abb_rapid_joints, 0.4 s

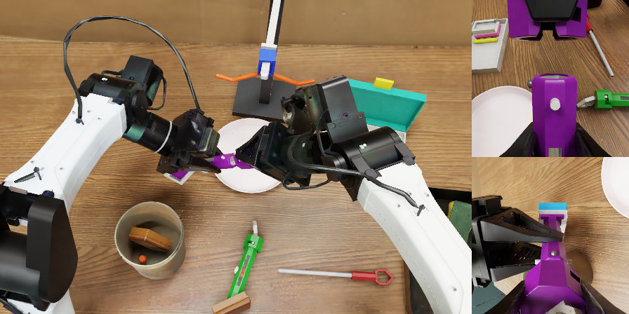R joints 20 85 74 -45 -34 43, 319 -31 236, 27 69 -68, -8 -68 -73, 36. L joints -13 111 90 -64 56 90, 337 25 184, -15 -82 -55, -96 24 -11, 24. Camera -2 -2 867, 46 -1 -89, 1 -100 1
T_ROB_R: MoveAbsJ [20.4,84.8,74.3,-45.0,-34.3,42.9], vmax, fine, tool0;
T_ROB_R: g_MoveTo 36.0;
T_ROB_L: MoveAbsJ [-13.2,110.6,90.2,-64.2,55.9,89.7], vmax, fine, tool0;
T_ROB_L: g_MoveTo 24.0;

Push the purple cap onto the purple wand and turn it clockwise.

T_ROB_R: MoveAbsJ [21.5,85.4,74.1,-44.1,-33.5,43.5], vmax, fine, tool0;
T_ROB_R: g_MoveTo 0.0;
T_ROB_L: g_MoveTo 0.0;
